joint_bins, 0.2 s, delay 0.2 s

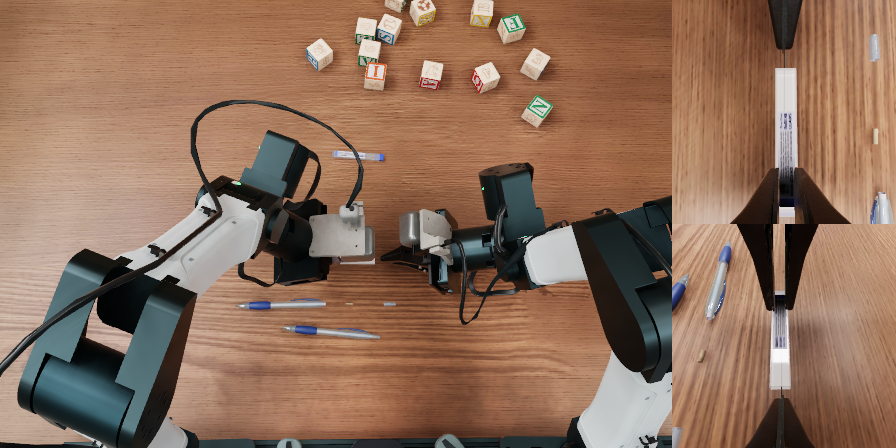R joints 16 113 36 18 -61 -54, 268 -27 30, 1 90 -43, 100 -3 -3, 1. L joints -24 101 53 -30 28 65, 268 53 38, -2 -51 -86, -100 1 2, 10. Camera 30 54 898, 32 -1 -95, -1 -100 0

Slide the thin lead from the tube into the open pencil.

124 127 128 121 126 121 0 128 128 128 128 128 128 20
